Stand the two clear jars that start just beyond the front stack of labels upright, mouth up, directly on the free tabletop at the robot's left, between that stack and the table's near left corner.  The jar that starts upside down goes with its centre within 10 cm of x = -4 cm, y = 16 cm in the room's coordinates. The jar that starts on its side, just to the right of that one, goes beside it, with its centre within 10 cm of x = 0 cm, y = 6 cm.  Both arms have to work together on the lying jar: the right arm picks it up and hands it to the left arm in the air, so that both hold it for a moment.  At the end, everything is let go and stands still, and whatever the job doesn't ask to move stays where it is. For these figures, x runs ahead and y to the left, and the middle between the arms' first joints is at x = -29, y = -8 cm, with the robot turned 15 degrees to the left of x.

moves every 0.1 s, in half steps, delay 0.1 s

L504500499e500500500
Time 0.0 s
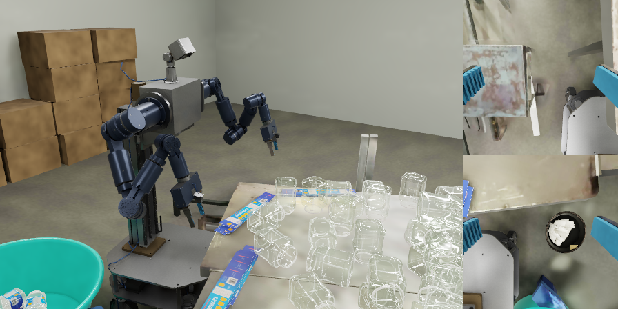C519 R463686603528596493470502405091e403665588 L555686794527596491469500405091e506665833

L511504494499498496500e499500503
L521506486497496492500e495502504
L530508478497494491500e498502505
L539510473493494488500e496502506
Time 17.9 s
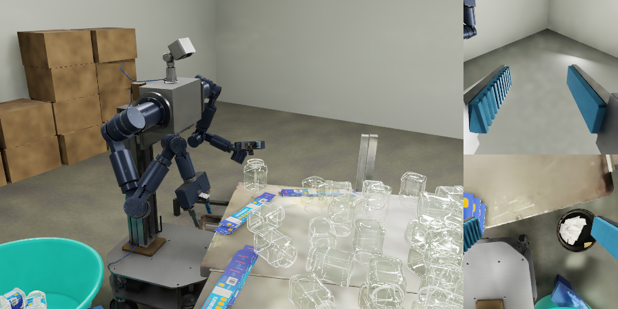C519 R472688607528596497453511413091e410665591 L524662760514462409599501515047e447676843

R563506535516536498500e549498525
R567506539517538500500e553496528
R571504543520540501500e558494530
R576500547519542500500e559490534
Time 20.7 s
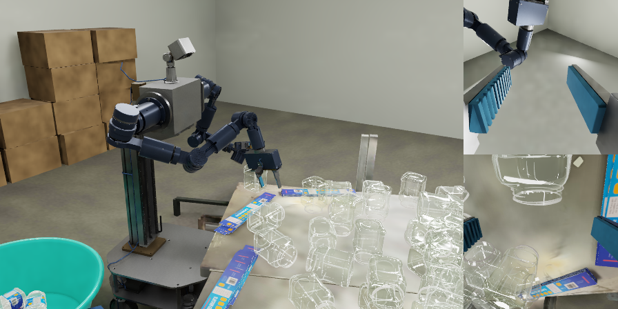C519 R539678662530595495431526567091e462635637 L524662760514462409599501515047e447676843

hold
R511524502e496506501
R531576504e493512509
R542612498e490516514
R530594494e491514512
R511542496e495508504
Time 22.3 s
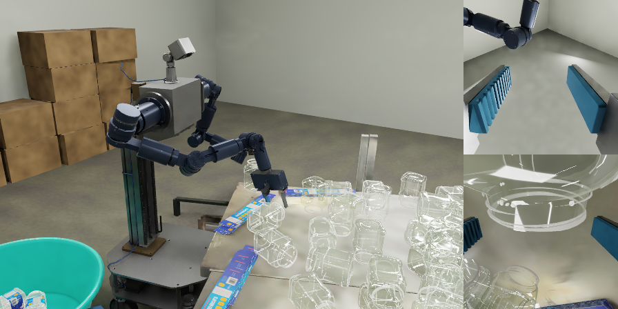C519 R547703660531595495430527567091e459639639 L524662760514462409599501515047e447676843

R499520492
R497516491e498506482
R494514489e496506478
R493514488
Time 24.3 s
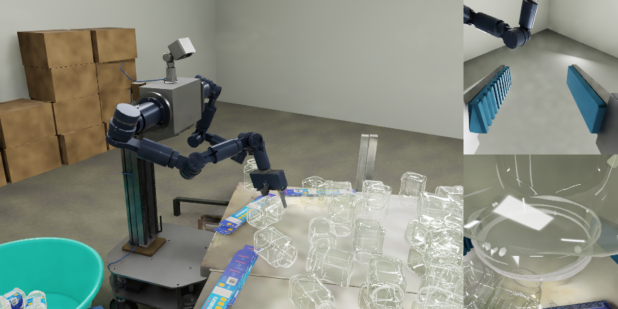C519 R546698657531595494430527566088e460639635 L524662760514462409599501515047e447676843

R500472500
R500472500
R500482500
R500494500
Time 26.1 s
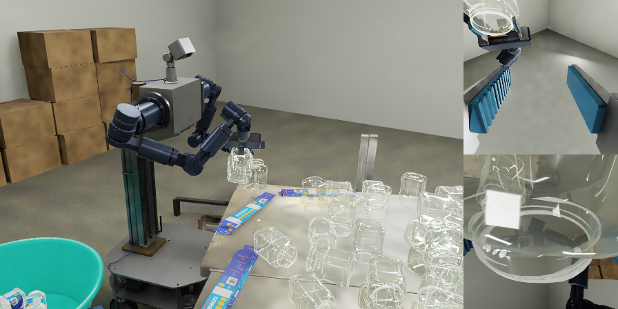C519 R506655710495568573400494499088e457644640 L524662760514462409599501515047e447676843

hold
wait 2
L497494491499504498500e508502497
L483476466500514489500e529506492
L466456434504526475500e560512483
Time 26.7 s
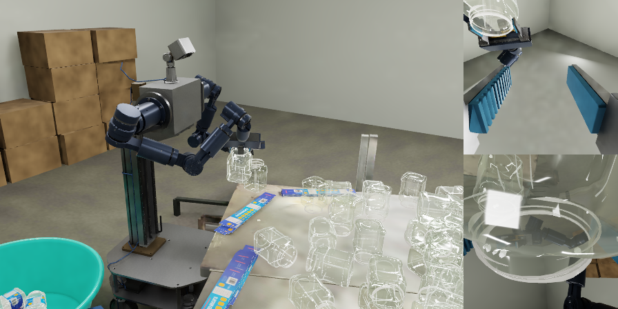C519 R505655711495567574400494498088e457644640 L523661758511462408599499512047e450676842

L447444413507538461500e589512474
L431440404512546451500e614508468
L421448405517548441500e631498463
L418466415524548432500e643484459
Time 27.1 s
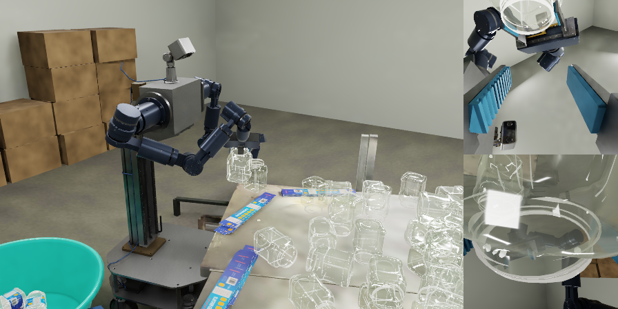C519 R505655711495567574400494498088e457644640 L511650739473471408594470482046e468677837

L426488431530544425500e648466455
L448508449533538420500e646450456
L476524462534530418500e640434458
L506530476533520420500e626424461
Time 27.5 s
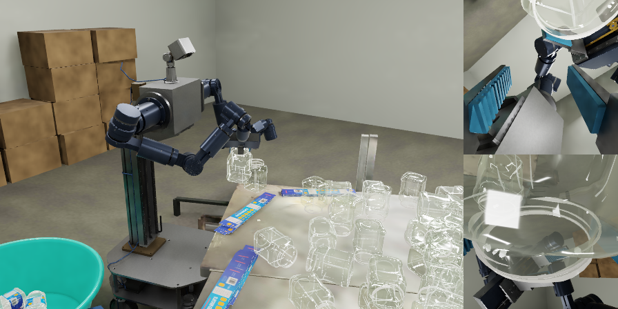C519 R505655711495567574400494498088e457644640 L496649725441523423549434443046e501668827

L531528487530512425500e609418467
L549518493526506431500e592418471
L554510497521502441500e570426477
L548502498514500457500e550442484
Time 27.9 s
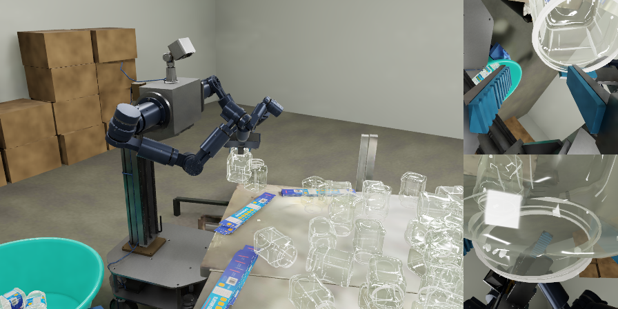C519 R505655711495567574400494498088e457644640 L504654723459563434511432428046e520654821

L532498499508498476500e527466492
L513498500503498490500e509488497
hold
hold
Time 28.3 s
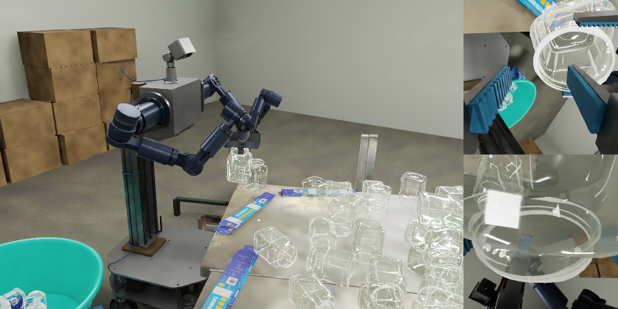C519 R505655711495567574400494498088e457644640 L508654723467570436504434425046e524649819

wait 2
L492522484e490512491
L473560450e474534475
L467566444e470538470
L482532473e484520485
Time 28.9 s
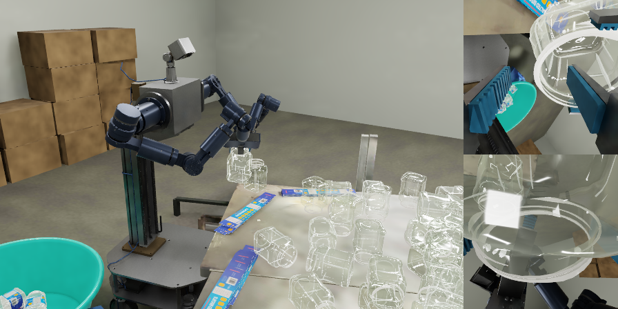C519 R505655711495567574400494498088e457644640 L504663715467570437504434425046e522651817

L495506493
hold
hold
hold
L500500500500500500460
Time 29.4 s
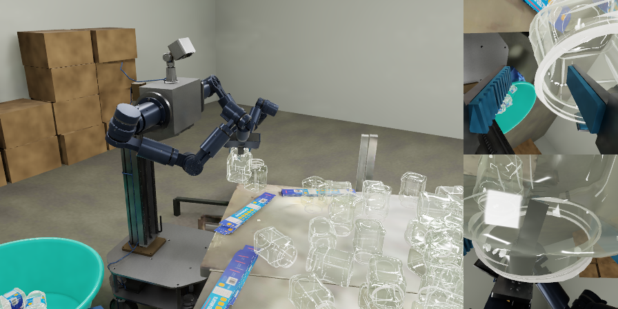C519 R505655711495567574400494498088e457644640 L503664715467570437505434425046e520654815

L500500500500500500460
L500500500500500500471
L500500500500500500491
hold
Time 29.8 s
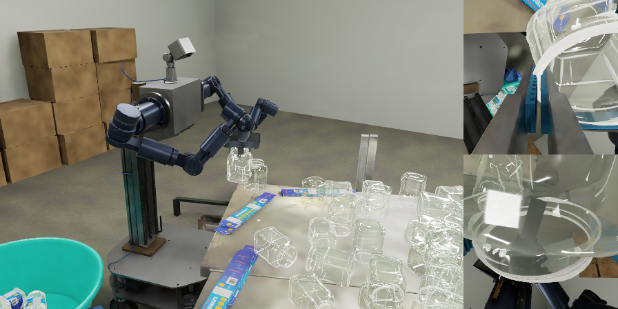C519 R505655711495567574400494498088e457644640 L503664714467570436504434425003e520654815

hold
hold
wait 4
R500500500500500500514
hold
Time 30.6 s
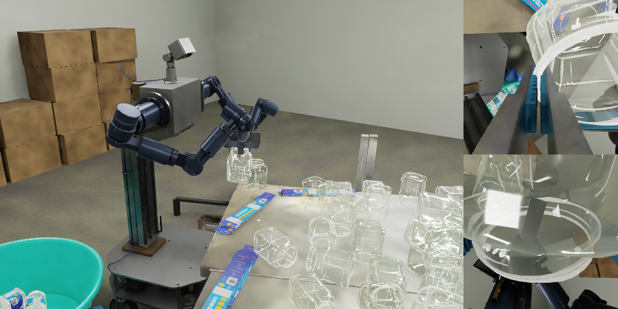C519 R505655711495567574400494498089e457644640 L503664714467570436504434425003e520654815

hold
hold
hold
hold
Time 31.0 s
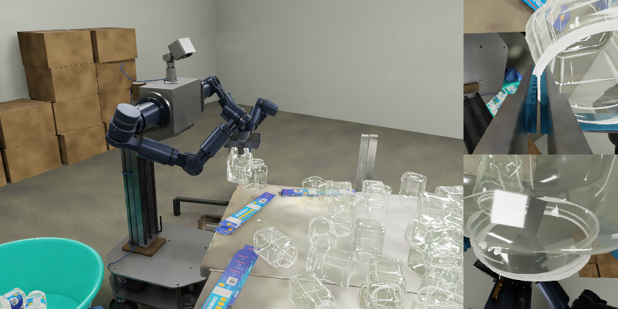C519 R505655711495567574400494498092e457643640 L503664714467570436505434425003e520654815

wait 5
R501482491502502499500e502496499
R504442469503504497500e512484498
R503404444504506494500e523468498
R498390430504508492500e527460499
R493402434504506492500e523462500
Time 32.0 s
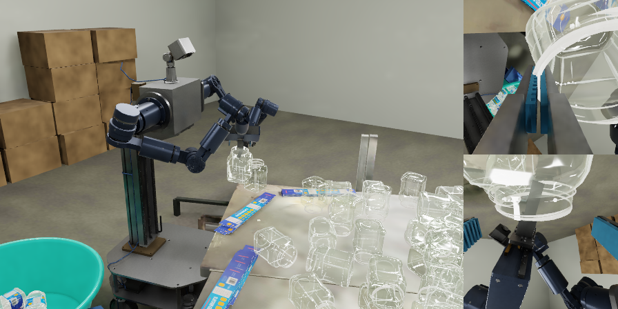C519 R505641703498566576400496501092e460640640 L503664714467570436504434425003e520654815

R493438456504504494500e515474501
R496474482e507490502
R499494498
hold
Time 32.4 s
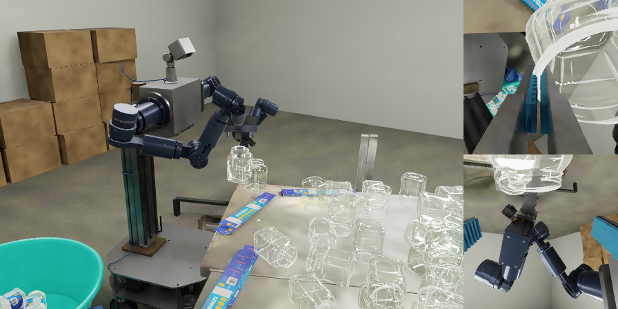C519 R504630695503564577400499504092e463636640 L503664714467570436504434425003e520654815

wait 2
L501504502503498503498e501500496
L503518503513492508498e500498481
L506532506528486513498e499496462
L506540511540480517498e497494446
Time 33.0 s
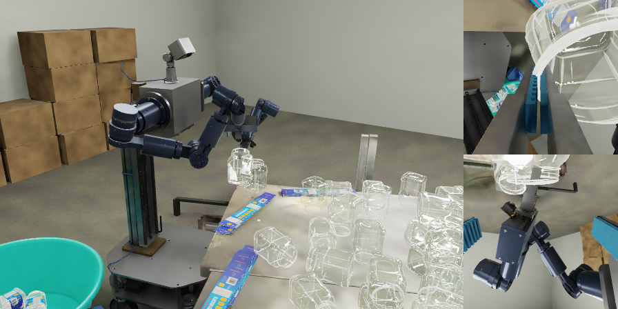C519 R504630695503564577400499504092e463636640 L504668715466575443513443419003e520653811

L502542516547472519498e494490436
L497540522554468519498e492488431
L494536530557468518498e491484427
L491524533557468516498e489480428
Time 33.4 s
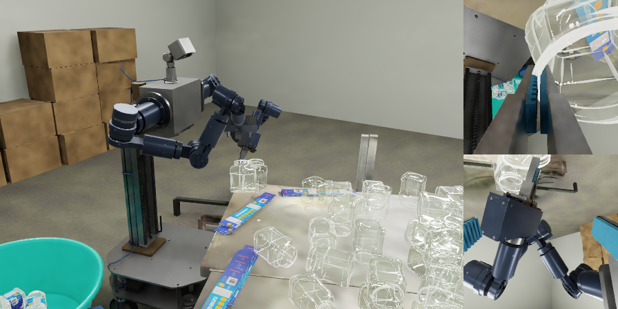C519 R504630695503564577400500504092e463636640 L504677720465588468539482410003e519651798

L487514534553470511498e487480435
L486504533547476506498e488480443
L488498526537482504498e491482457
L493496515522488501498e493490475
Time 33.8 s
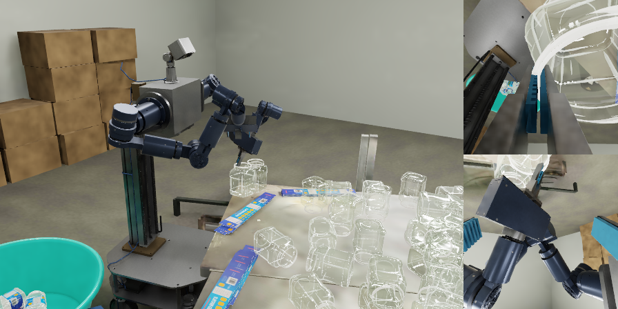C519 R504630695503564577400500504092e463636640 L501679727463593493556516419003e516647787

L498498505506496500498e497498491
hold
hold
hold
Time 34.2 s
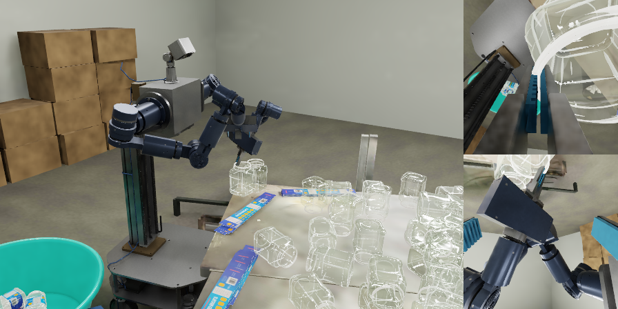C519 R504630695503564577400500504092e463636640 L501678728463593495558518420003e516647785

hold
L499516498e496506501
L497544492e491516505
L495550491501502502498e489518506
L496526495e494508502
L499504498
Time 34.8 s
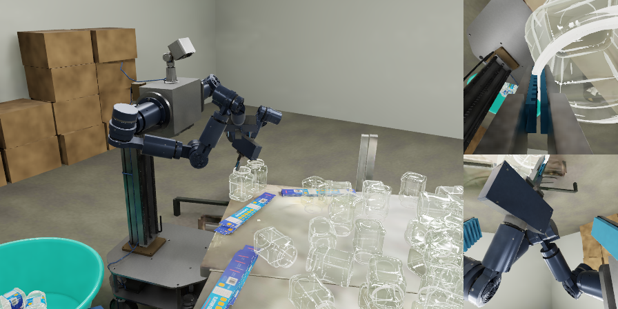C519 R504630695503564577400500504092e463636640 L501685726463593495557518420003e514649785

hold
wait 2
L500500500501500497524
L500502500501500497524
L504490501500500500512
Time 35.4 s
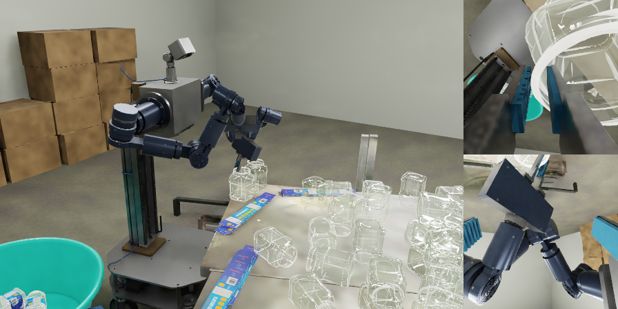C519 R504630695503564577400500504092e463636640 L501686727464593496557518420020e515649785

L509478501e524476506
L511474500e529470509
L511474502
L509474501499500498540
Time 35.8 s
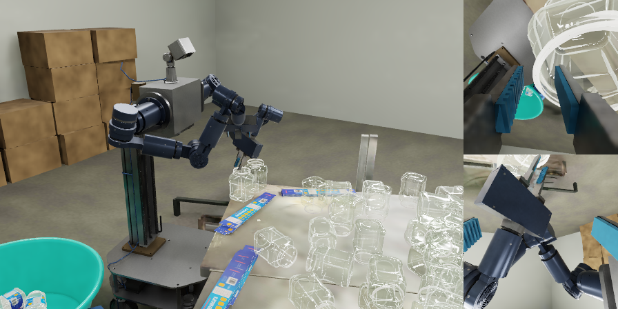C519 R504630695503564577400500504092e463636640 L502681727463593495557518420026e518645786

L509474501500500500540
L507486502502500499540e517480505
L503496501501500497528e513486506
L500500500499500498514
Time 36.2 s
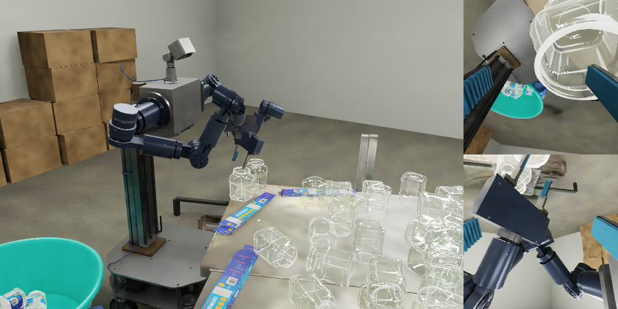C519 R504630695503564577400500504092e463636640 L504678727463593496557519420089e520642786

hold
hold
hold
L511490519e509496514
L536464566501498504500e532484548
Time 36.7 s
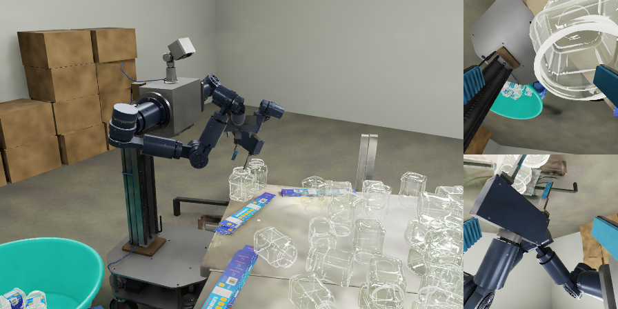C519 R504630695503564577400500504092e463636640 L504677728464593495557518420091e523640790

L559432617e553468587
L565412645e558456609
L554416638499500496500e546454605
L532442595e528466571
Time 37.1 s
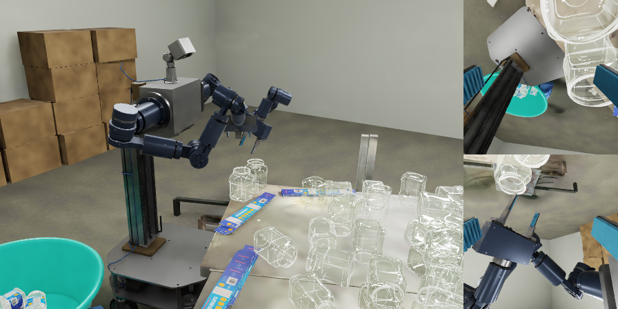C519 R504630695503564577400500504092e463636640 L515663751462592495557519420091e530635803

L512476540e510484528
L503496508
hold
hold
